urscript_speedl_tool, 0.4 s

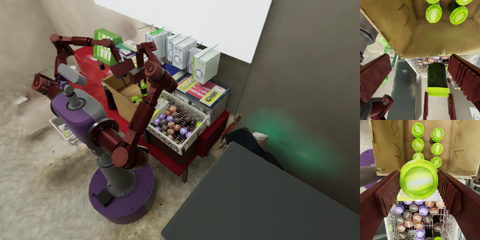R -262 833 1043, -11 98 17, 65 -6 75, 43. L -357 867 1095, 40 78 -47, 77 0 64, 70. Camera 1137, 0 76 65, 100 0 0

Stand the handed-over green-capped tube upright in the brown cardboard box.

speedl(in_tool([0.119, -0.063, 0.003, 0.07, 0.03, 0.21]), a=5) # right
rq_move(167) # right
speedl(in_tool([0.000, 0.000, 0.000, 0.00, 0.00, 0.00]), a=5) # left
rq_move(62) # left
